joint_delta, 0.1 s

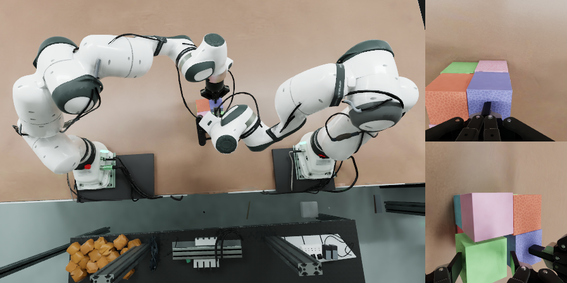R joints 47 6 37 -143 -57 139 36, 128 -67 121, 50 5 -86, 86 8 50, 67. L joints -51 29 -17 -104 -6 126 -70, 212 -62 133, -24 -2 -97, 12 -99 -1, 0. Camera -200 -25 1242, 20 -1 -98, -5 -100 0

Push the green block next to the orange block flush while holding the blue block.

R495503495501492506491500 L501503500494500514506501
